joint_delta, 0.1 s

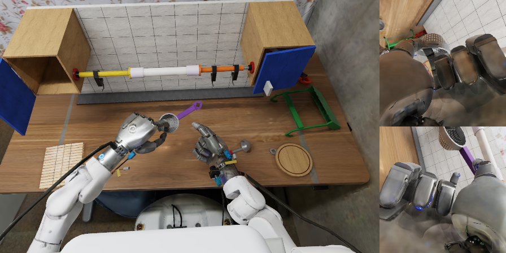R joints -92 -27 -15 -139 54 -10 -26, 428 -50 239, 57 75 35, -54 2 84, 32, tips -46 -144 240, -43 -184 240, -19 -147 138, 2 -149 134, 22 -156 126. L joints 83 29 0 -131 64 -25 -2, 415 39 224, 46 -45 -76, 78 -19 59, 0, tips -63 164 219, -65 173 221, -35 155 128, -17 158 123, 1 165 116. Camera 19 -17 903, 52 -2 -85, -5 -100 0

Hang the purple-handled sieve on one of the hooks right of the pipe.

R515516490507515490488502t500500500i500501500r500500500 L499501501500500500500500t500500500i500501500r500500500
